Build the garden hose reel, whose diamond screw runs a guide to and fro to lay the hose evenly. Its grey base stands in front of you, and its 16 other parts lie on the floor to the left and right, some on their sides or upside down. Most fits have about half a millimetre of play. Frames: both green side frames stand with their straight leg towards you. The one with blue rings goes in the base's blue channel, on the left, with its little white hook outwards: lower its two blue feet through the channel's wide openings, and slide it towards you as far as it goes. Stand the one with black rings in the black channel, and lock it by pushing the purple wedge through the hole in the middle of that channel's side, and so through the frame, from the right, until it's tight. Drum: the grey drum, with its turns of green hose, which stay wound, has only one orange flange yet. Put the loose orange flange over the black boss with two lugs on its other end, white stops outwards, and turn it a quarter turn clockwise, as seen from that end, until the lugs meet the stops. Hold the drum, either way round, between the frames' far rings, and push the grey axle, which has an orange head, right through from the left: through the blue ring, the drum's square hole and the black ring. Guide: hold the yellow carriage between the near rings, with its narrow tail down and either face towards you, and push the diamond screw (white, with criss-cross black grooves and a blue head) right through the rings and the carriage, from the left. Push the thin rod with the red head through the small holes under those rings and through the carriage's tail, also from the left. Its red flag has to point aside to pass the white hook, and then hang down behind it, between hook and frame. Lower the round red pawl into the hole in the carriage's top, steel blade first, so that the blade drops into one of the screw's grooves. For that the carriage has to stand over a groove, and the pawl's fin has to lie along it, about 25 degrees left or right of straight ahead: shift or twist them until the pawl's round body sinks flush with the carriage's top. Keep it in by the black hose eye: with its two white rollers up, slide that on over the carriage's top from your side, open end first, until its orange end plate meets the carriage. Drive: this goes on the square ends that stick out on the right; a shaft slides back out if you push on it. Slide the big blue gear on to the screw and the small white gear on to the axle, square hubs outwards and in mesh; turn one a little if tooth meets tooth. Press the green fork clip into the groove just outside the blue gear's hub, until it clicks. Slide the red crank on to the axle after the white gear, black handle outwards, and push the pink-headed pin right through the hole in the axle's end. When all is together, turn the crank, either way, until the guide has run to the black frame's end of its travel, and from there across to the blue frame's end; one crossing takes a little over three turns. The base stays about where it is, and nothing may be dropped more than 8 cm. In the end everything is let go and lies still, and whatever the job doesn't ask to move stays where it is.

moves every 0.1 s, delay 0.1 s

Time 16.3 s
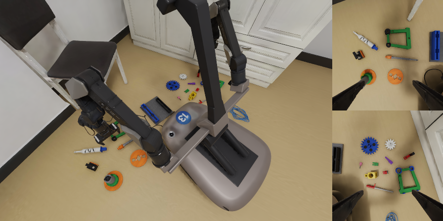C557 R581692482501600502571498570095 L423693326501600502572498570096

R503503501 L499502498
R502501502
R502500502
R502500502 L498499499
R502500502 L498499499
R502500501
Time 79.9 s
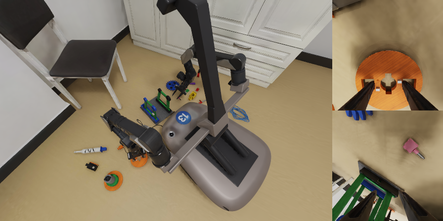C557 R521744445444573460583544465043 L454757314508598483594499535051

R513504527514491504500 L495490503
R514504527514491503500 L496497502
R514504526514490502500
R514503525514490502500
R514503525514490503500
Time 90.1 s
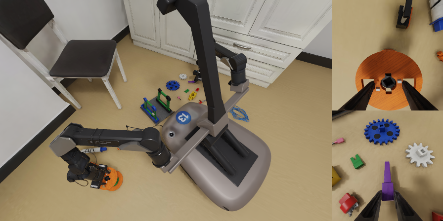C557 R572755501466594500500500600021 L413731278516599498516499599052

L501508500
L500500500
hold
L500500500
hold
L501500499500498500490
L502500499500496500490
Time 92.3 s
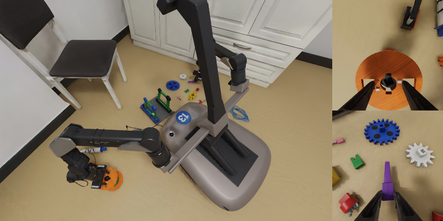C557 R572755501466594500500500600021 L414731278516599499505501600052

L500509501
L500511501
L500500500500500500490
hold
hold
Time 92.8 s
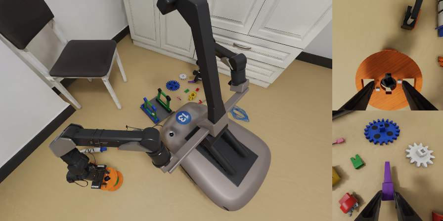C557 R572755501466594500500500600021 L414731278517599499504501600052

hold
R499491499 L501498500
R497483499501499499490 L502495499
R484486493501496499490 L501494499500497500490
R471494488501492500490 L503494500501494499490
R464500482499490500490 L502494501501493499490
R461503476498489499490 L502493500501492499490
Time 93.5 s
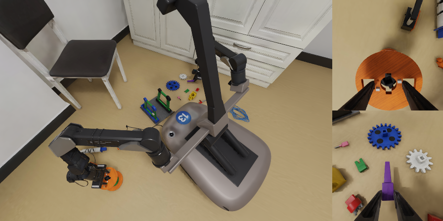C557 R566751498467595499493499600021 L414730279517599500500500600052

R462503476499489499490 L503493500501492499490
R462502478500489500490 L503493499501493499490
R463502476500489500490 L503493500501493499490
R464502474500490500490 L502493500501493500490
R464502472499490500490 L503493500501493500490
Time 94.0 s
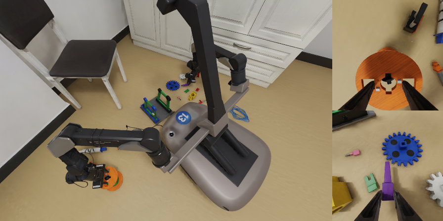C557 R551753488470595493477500597021 L415728279517598504488498599052

R465503471499489499490 L501497499500496500490
R467504471500489499490 L498501499
R468505470500489500490 L497504499
R469506468499489500490 L498505499
R471507467499489500490 L500505498
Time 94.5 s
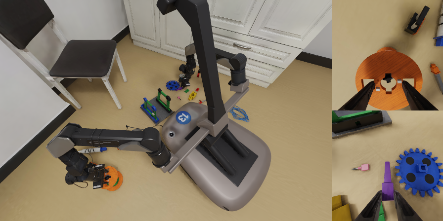C557 R536754476473596489461500592021 L415728279517598505484498599052

R472507465499489500490 L501505499
R474507464500490499490 L501503499
R474507463500490499490 L501502500
R474507463500489500490
R476506463500489500490
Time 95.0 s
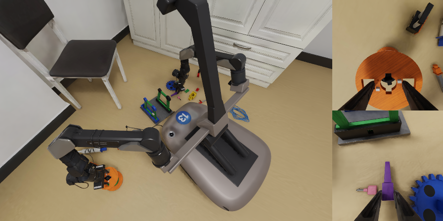C557 R524756462476596486447499585021 L415730279517598505484498599052

R480505466500491500490
R483504469499492500490
R488503476499494500490
R489502482500497500490
R491502485
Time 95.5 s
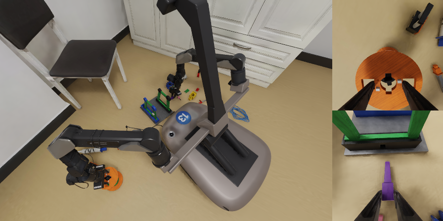C557 R515757451477596484438498579021 L415730279517598505484498599052

R491502486
R493502487
R496502490
R497502491
R496502492499499499490
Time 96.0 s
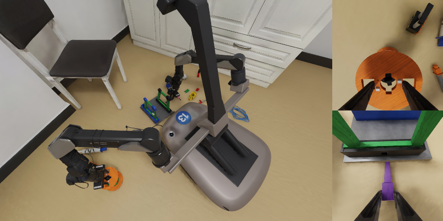C557 R513757448477596484438498579021 L415730279517598505484498599052

R495502491
R494502490
R497502492
R500502493
R501502496
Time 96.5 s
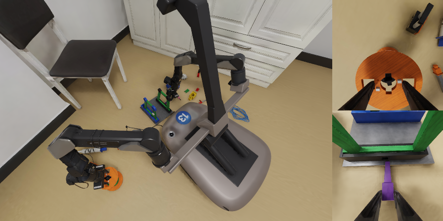C557 R511757446477596483438499578021 L415730279517598505484498599052

R501502496
R501502496
R501502496
R501501497
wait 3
L499500499499498500490
L498500498499496501490
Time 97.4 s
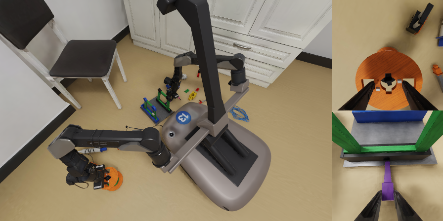C557 R511758446478596483437499578021 L415730279517598505483498599052

L498500499499495501490
L499501499500495501490
L499501499500495500490
L500501499500495500490
L500501499500495500490
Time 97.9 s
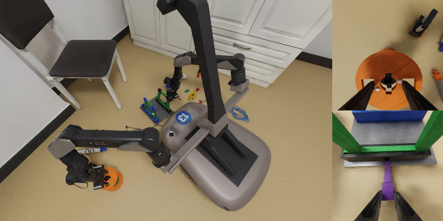C557 R511758446478596483437499578021 L414730279516599505476499597052

L500501499500494501490
L499501499499494501490
L499501498499495501490
L500502499
L501503501
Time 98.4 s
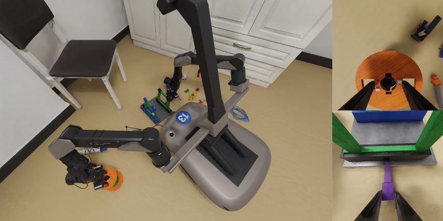C557 R511758446478596483437499578021 L413731279514599505468500595052

L502504501
L502504499
L501506499
L503509500
L500500500
hold
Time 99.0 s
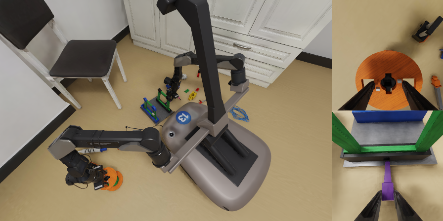C557 R511758446478596483437499578021 L413731278514599505467500594052

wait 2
L502501499
L505501499500498500490
L506501499
L504501498
L505501498500498499490
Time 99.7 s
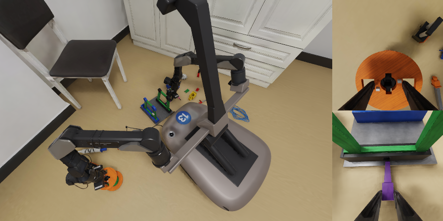C557 R511758446478596483437499578021 L413731278513599505467500594052

L506501499
L504502500
L502503500
L501503500
L502503500
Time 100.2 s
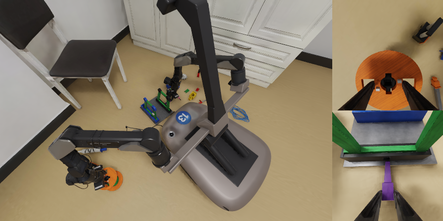C557 R511758446478596483437499578021 L413731278514599505465500594052

L503503500
L503504500
L504504500
L504505500
L500500500
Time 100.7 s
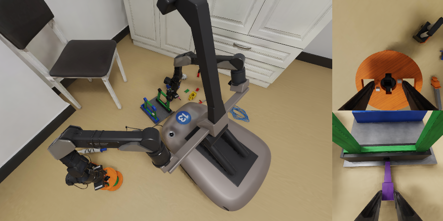C557 R511758446478596483437499578021 L413731278514599505465500594052

hold
hold
hold
hold
R499500499501499499490
R498500497
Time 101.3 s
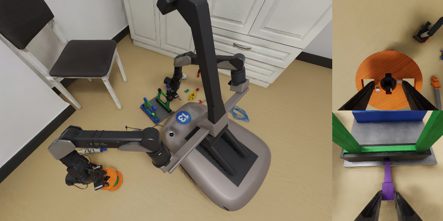C557 R511758446478596483437500578021 L413731278515599505465500594052

R496500495501499499490
R497501495
R497501496
R498501496
R498501496
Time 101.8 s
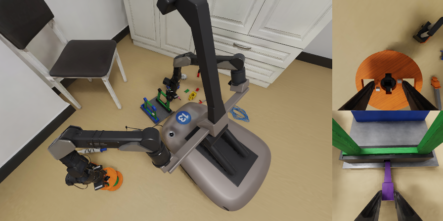C557 R510758445480597485437499578021 L413731278515599505465500594052

R497500495
R495500493
R493500491
R493500491
R491500490
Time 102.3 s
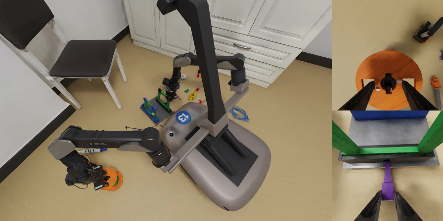C557 R510758444482597485437500578021 L413731278515599505465500594052

R500500500500500500490
hold
hold
R498500500
R499499502
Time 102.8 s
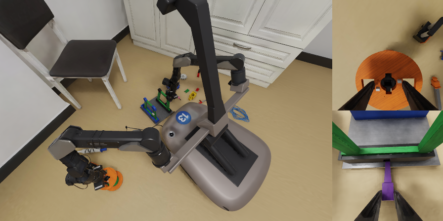C557 R510758444482597486438500578021 L413731278515599505465500594052

R501499503500499502490
R501498503499499502490
R502498501499499502490
R500499502
R499500502
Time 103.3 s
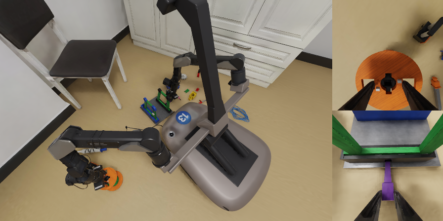C557 R510758444480597484436499577021 L413731278515599505465500594052

R499501502
R500502501
R498501499
R497500496499499500490
R498499497
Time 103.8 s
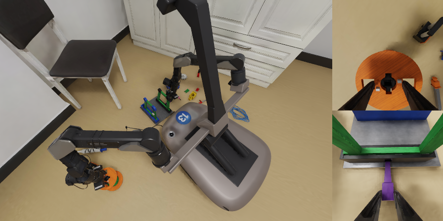C557 R510758444480597484436500577021 L413731278515599505465500594052

R497499498
R496498497
R494499495
R492499493
R492499492
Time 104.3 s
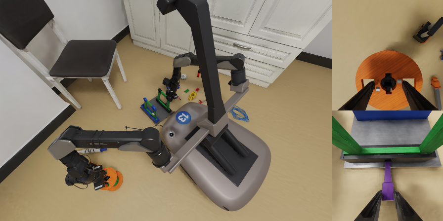C557 R510758444482597484436500577021 L413731278515599505465500594052

R490499490
R488499489
R488499488
R486499486499499503490
R484499485499499504490
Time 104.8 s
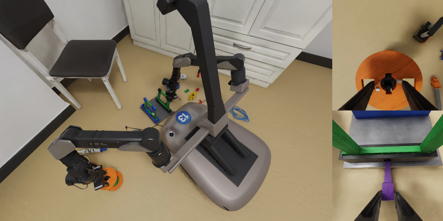C557 R510759444484598486437501578021 L413731278515599505465500594052

R483498484499498504490
R481497483498498505490
R479497481498498505490
R478496481497498506490
R476495479497497506490
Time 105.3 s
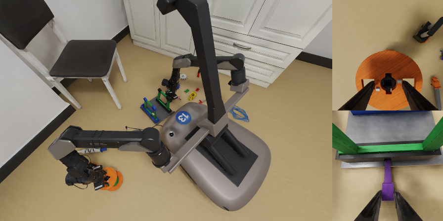C557 R510760444487598487438502578021 L413731278515599505465500594052

R500500500500500500490
hold
R497499498
R497499498
R497499497
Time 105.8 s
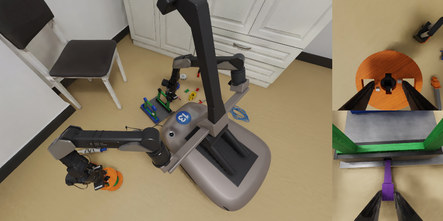C557 R510760444486598488438501578021 L413731278515599505465500594052

R500500501 L501498499
R504500505500500500490 L503495499
R506499507499499501490 L504492500
R508497510499498502490 L505489502502500500490
R509496511499498503490 L504487502503501500490
R509495513500498502490 L501486502
R507496511 L499489501
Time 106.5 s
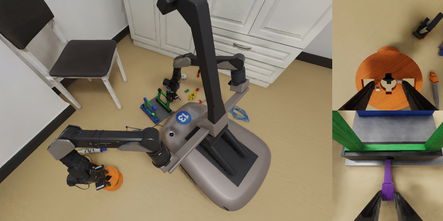C557 R512759445483597484434500575021 L416729279516598508465498594052

R501498506 L496495501
R497499500 L494499500
R496499497 L495501501
R498500498 L496501501
R497500497 L497502500
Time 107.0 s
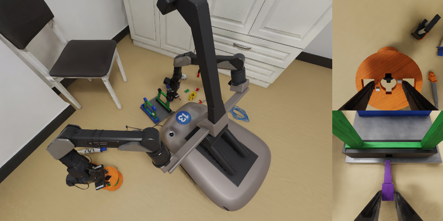C557 R512758445482597485434500575021 L415729279515599508466498594052

R496500497 L497504500
R497501498 L498503500
hold
R503502500 L498498502
R504501500 L497497502
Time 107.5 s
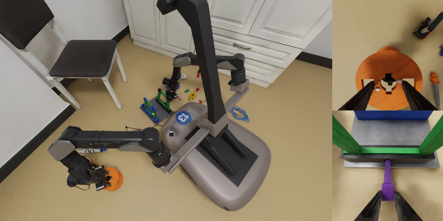C557 R510758445482597485434499575021 L416731278516598508465498594052

R503501501 L497497502
R502501501 L498498501
R502501501 L498498501
L499499501
hold
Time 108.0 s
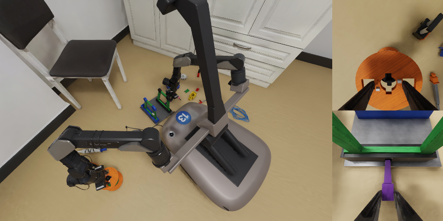C557 R510758445482597485434500575021 L415730279515599508466498594052

hold
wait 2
L499501500499500501490
L498502499
L496502499498500501490
L497503498
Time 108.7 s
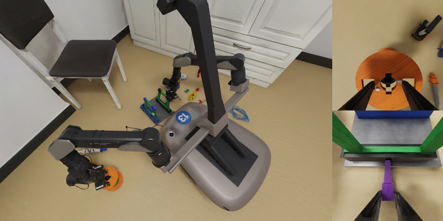C557 R510758445482597485434500575021 L414730279514599507465499594052

L499504499
L499504499
L501505499
L501505499
L501506499
